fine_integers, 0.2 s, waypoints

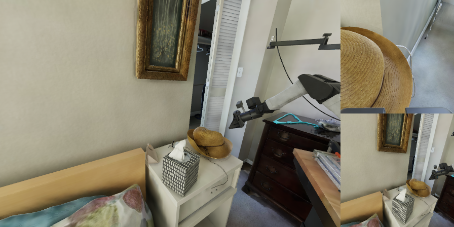R 444 -392 112, 84 -6 -54, -6 -100 2, 0. Camera 441 535 482, 42 -85 -33, -89 -46 5
44438,-39197,11184,27142,-663,14796,0

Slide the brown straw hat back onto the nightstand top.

48420,-38733,8896,27619,-857,14596,0
